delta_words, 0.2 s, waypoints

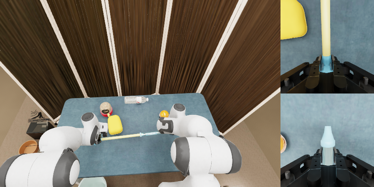R 239 1059 496, 0 100 0, 13 0 -99, 23. L -297 1058 428, 0 100 0, 12 0 -99, 20. Camera 1160, 0 77 63, 100 0 0

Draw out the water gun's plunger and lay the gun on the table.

R right 33 away 12 ccw 1 close 23 L right 34 down 1 ccw 1 close 20
